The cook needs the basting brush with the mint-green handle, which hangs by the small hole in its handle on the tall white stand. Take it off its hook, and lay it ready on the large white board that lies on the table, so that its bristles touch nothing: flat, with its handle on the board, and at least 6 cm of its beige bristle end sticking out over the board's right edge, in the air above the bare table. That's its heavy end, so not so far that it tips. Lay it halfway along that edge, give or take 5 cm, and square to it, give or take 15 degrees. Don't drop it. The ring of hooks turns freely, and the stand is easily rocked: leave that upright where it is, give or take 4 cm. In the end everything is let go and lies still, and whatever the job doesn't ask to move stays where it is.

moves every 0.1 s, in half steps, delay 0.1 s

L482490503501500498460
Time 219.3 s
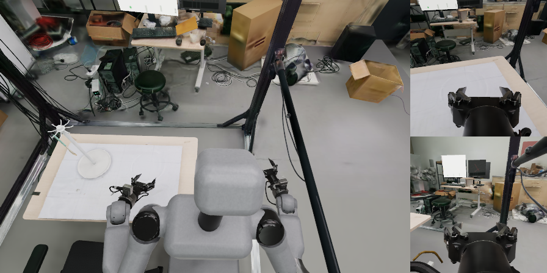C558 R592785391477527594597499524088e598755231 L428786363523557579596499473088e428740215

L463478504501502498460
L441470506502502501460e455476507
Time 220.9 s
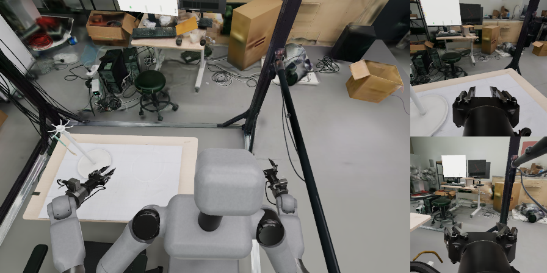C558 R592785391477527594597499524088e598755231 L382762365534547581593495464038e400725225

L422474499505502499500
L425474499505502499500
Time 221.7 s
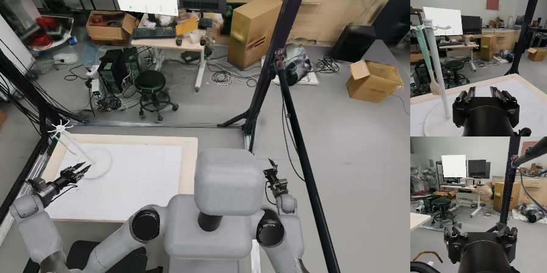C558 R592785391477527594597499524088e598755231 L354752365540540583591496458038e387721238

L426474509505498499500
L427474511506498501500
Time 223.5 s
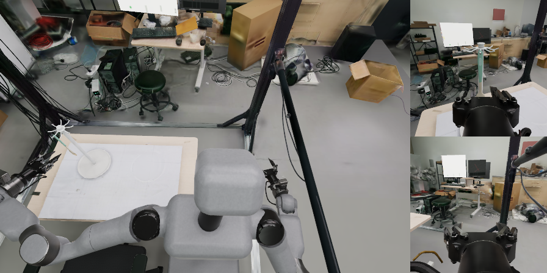C558 R592785391477527594597499524088e598755231 L321739373536533588593500462038e373708263

L495500501
Le499490497
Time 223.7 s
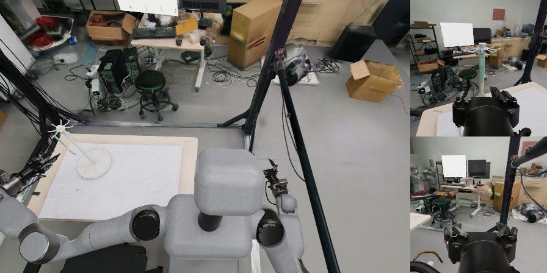C558 R592785391477527594597499524088e598755231 L320738373535533588593500463038e373707264

Le500490496
hold
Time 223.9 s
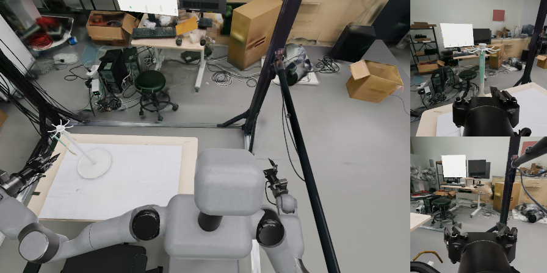C558 R592785391477527594597499524088e598755231 L320738374536532588593500462038e373707264

hold
hold
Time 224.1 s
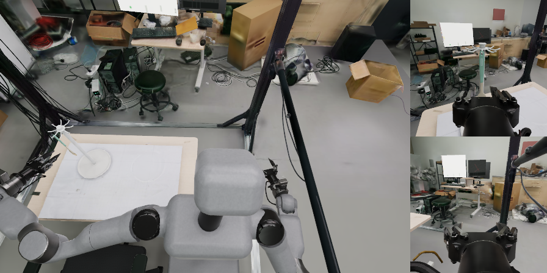C558 R592785391477527594597499524088e598755231 L320739374536533588593500462038e373706264

hold
hold
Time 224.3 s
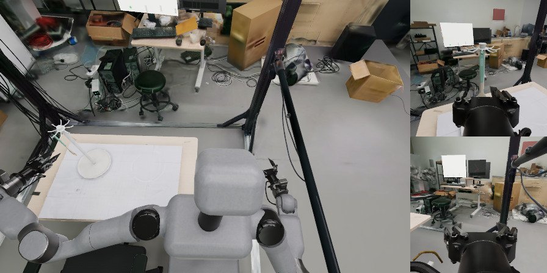C558 R592785391477527594597499524088e598755231 L320739374536533588593500462038e373706264

hold
hold
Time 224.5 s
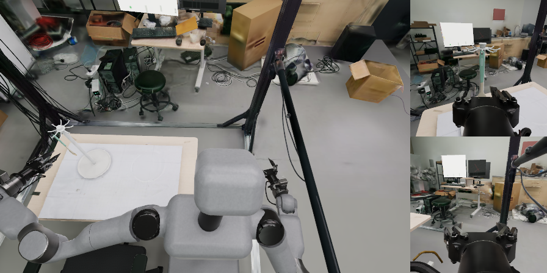C558 R592785391477527594597499524088e598755231 L320739373535533588593500462038e373706264

L507504520501498498500
L513506537
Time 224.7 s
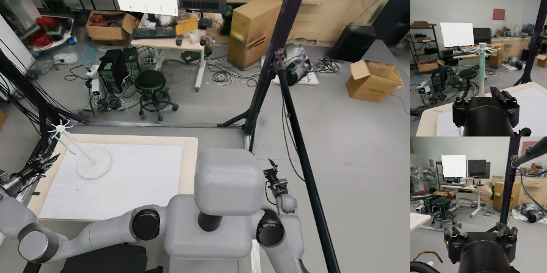C558 R592785391477527594597499524088e598755231 L320738374535532588593500463038e373706264

L518508529
L516506525
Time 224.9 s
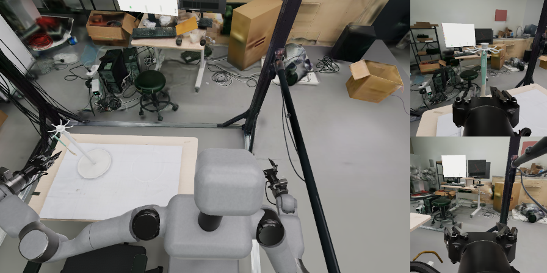C558 R592785391477527594597499524088e598755231 L321739378534532588593500464038e373706265

L511506525
L514504524
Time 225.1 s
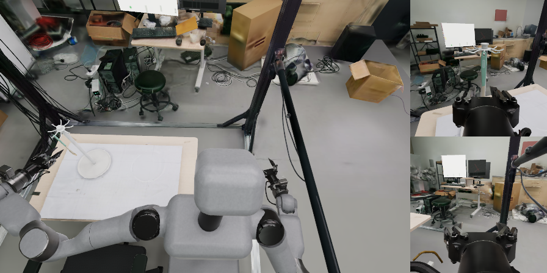C558 R592785391477527594597499524088e598755231 L321739380534532588593500464038e373706266

L511504520
L509504512
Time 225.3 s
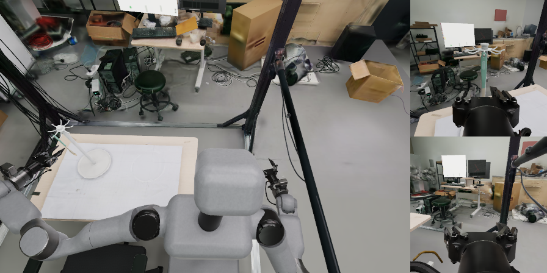C558 R592785391477527594597499524088e598755231 L322740382534532588593500464038e372706266

L510502510
L507502511
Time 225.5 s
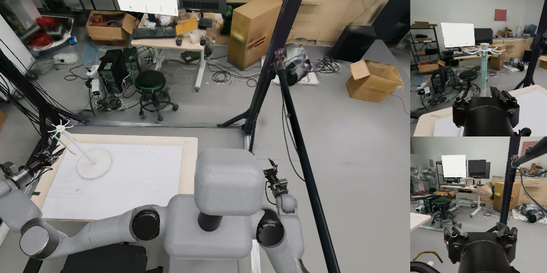C558 R592785391477527594597499524088e598755231 L323740383534532588593500464038e372706267

L509502512
L508502514
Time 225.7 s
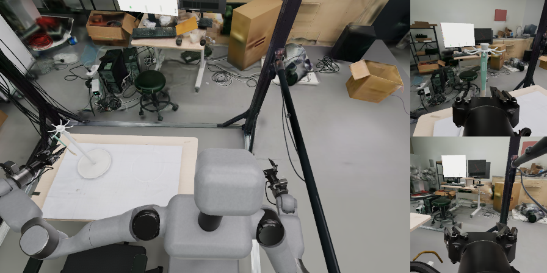C558 R592785391477527594597499524088e598755231 L323740384534532588593500464038e372706267

L507502511
L506502506
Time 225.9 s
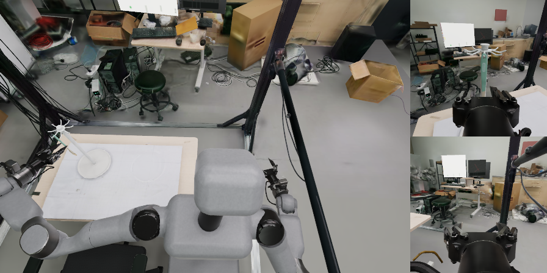C558 R592785391477527594597499524088e598755231 L324740386534532588593500464038e372705267

L505502503
L503502502
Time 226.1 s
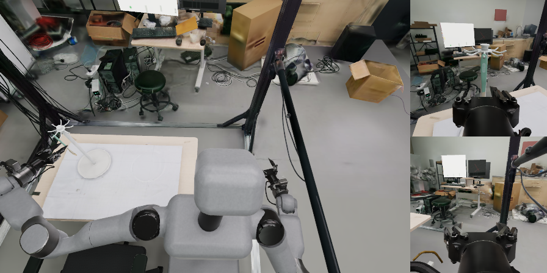C558 R592785391477527594597499524088e598755231 L324740386535532588593500464038e372705268

hold
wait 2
L503500499500500500462
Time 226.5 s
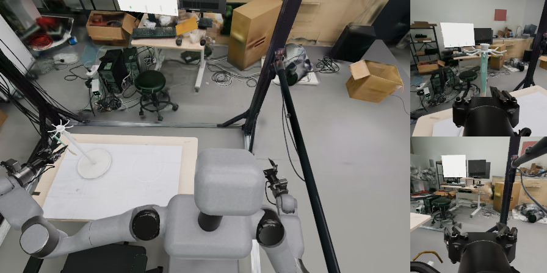C558 R592785391477527594597499524088e598755231 L324740386535532588593500463038e372705268

L502500501500500500462
L500500500500500500475
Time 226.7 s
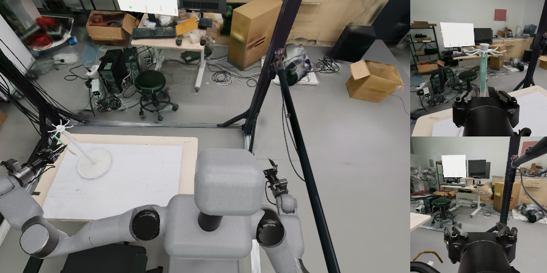C558 R592785391477527594597499524088e598755231 L325740386535532588593500463018e372705268

L500500500500500500489
L500500500500500500489
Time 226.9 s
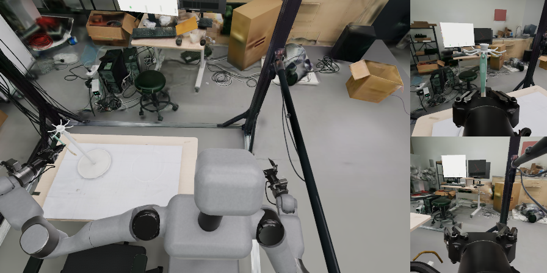C558 R592785391477527594597499524088e598755231 L325740386535532588593500463011e372705268

L500500500500500500489
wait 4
L498498496
L497496494
L494492490
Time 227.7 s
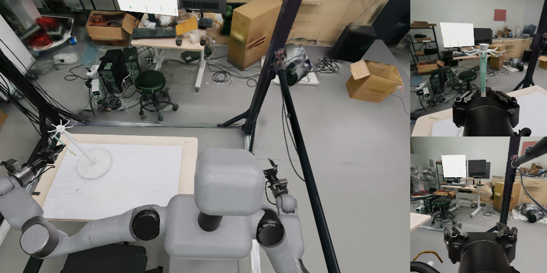C558 R592785391477527594597499524088e598755231 L325740386535532588593500463011e372705268

L493492484
L489490480
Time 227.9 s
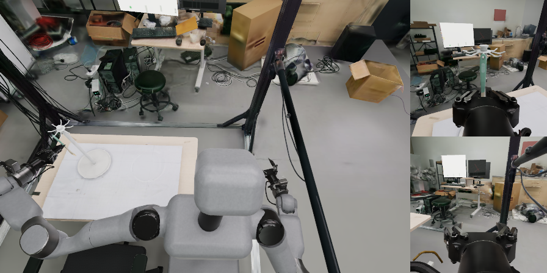C558 R592785391477527594597499524088e598755231 L324739385535532588593500463011e372705267

L488490477
L487498467500496500490
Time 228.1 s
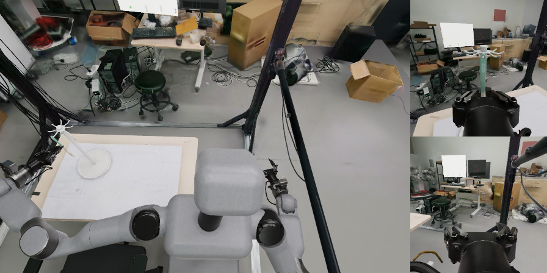C558 R592785391477527594597499524088e598755231 L323738383535532588593500463011e372706266

L487508458499496497490
L509530464494490490490
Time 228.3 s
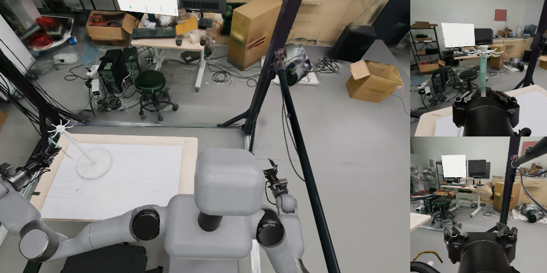C558 R592785391477527594597499524088e598755231 L322738379534532588593499464011e373707264

L530548476489484487490
L546552480491488488490
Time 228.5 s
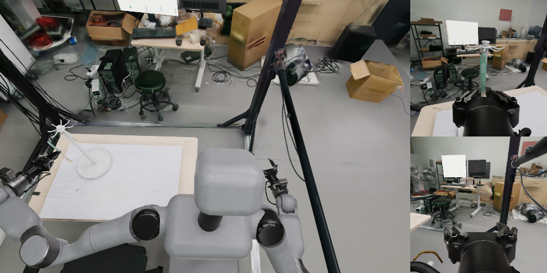C558 R592785391477527594597499524088e598755231 L322742376530534589595494470011e375709259

L552548486492490486490
L552552486490486485490e526508441
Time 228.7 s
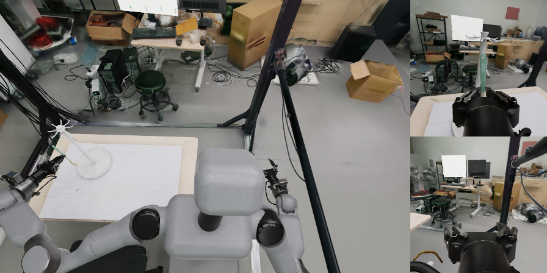C558 R592785391477527594597499524088e598755231 L326748374527535590596489475011e378711252

L554556482488486484490e530506443
L538536490492494491490
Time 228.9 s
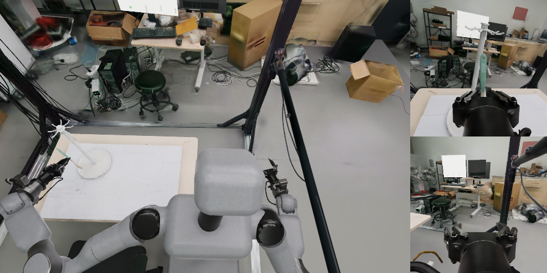C558 R592785391477527594597499524088e598755231 L330753373524537590597482482011e380712246

L539532492493494492490
L544542491489488487490
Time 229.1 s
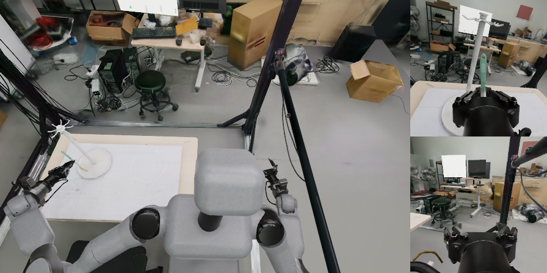C558 R592785391477527594597499524088e598755231 L334757372522539589597479485011e382712243

L555552485488486484490
L559546490488486484490
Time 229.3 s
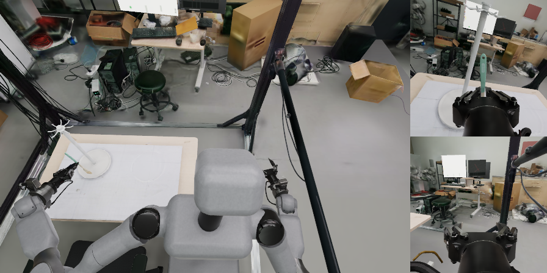C558 R592785391477527594597499524088e598755231 L338762370519542589596473492011e385714239

L563546490487486483490
L562542492487488486490
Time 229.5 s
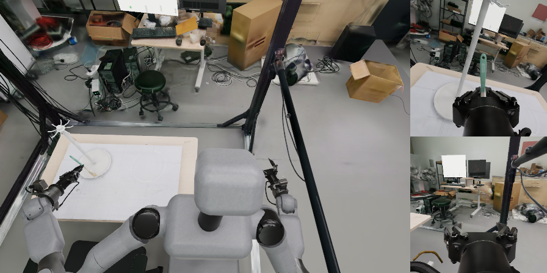C558 R592785391477527594597499524088e598755231 L342767369516545588594467499011e388715235

L564540493487488486490
L566540494487486483490e514482476
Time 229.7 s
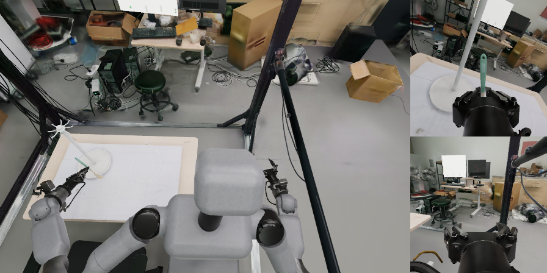C558 R592785391477527594597499524088e598755231 L348771368514548586593463506011e390716232

L564536497488488484490e507470483
L566542494485490487490
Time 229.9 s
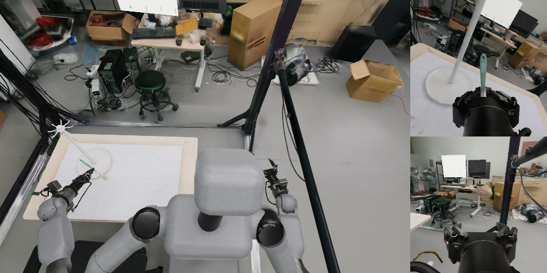C558 R592785391477527594597499524088e598755231 L354775368512551585589457513011e392714230

L567540495486488485490
L566532496487488486490e499472493
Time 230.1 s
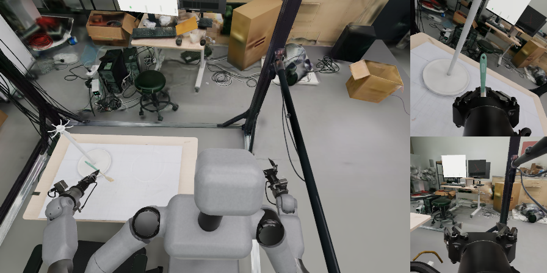C558 R592785391477527594597499524088e598755231 L359779367510555583586454520011e393713228

L565530498486488485490e491458500
L571538497483488486490
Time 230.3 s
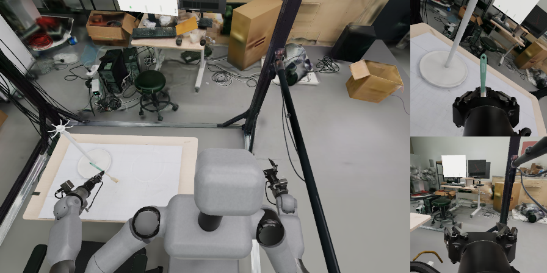C558 R592785391477527594597499524088e598755231 L365782367509558581582450527011e393711227

L567532499485490487490
L569528500486490485490e486472513
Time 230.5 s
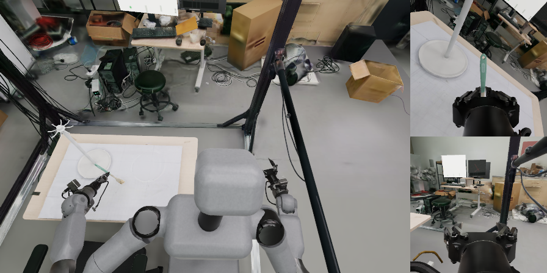C558 R592785391477527594597499524088e598755231 L371786367508563577578448535011e392708228

L571528501486488485490e480466519
L568530497484490488490
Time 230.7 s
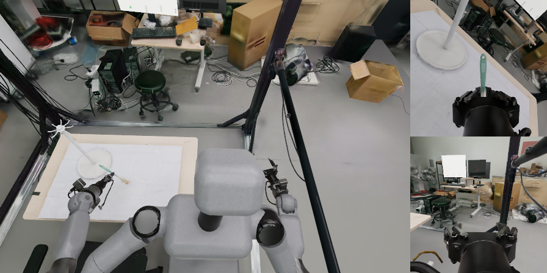C558 R592785391477527594597499524088e598755231 L377789367507566574573445541011e391707229

L569526500485490487490
L571524504483488486490
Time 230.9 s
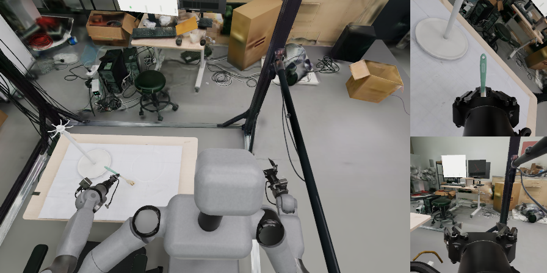C558 R592785391477527594597499524088e598755231 L383792367507571570568445548011e389705231

L567520504485490487490e479494529
L569518505485490487490e476494535
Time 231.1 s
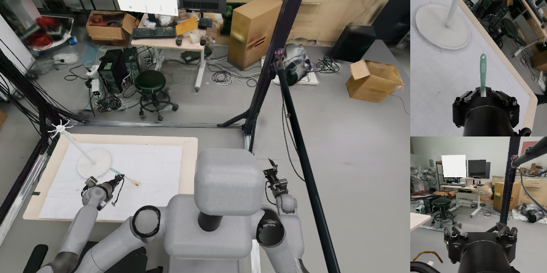C558 R592785391477527594597499524088e598755231 L391795367508575566561445556011e386705234

L571524501482486487490
L567518504486490488490
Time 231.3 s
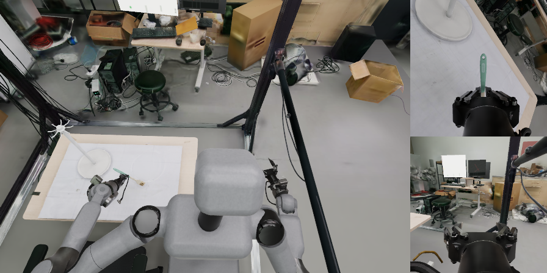C558 R592785391477527594597499524088e598755231 L395797367507578562557446562011e384705237

L569516505485490487490
L567520504480486486490
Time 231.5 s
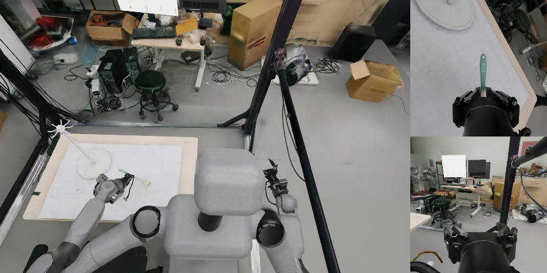C558 R592785391477527594597499524088e598755231 L402800367508581558551447568011e382705242

L565514507484492488490
L564516504484492488490
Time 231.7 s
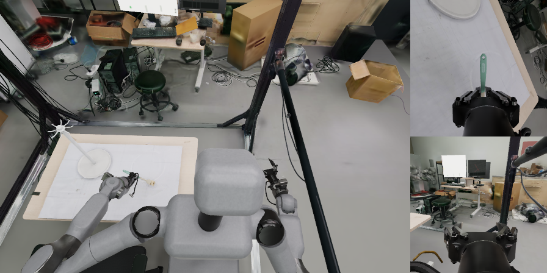C558 R592785391477527594597499524088e598755231 L408802368510585552545450574011e379705248

L567520504482488487490
L561514502485490489490
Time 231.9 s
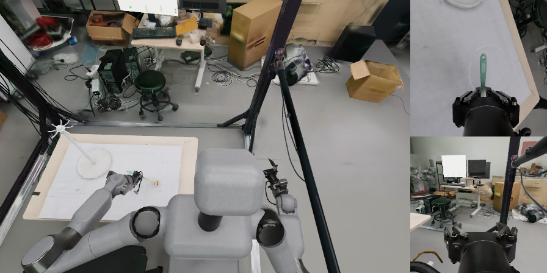C558 R592785391477527594597499524088e598755231 L414804368511588547539453579011e376704255

L559514501484490488490e481500570
L568518502477488487490e480490592
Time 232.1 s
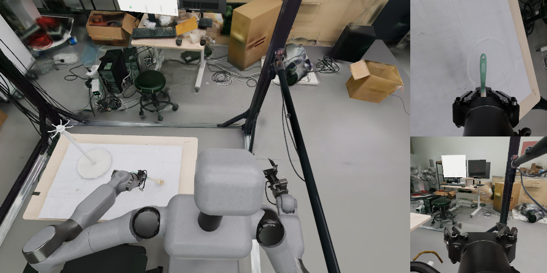C558 R592785391477527594597499524088e598755231 L421805368513590542533456583011e373704263

L554512506483492490490
L550512505484492491490
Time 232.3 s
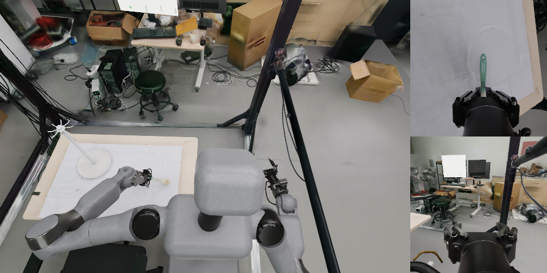C558 R592785391477527594597499524088e598755231 L427807368516592536527461588011e371704270

L563516506479484488490
L563510511482488487490e522624522
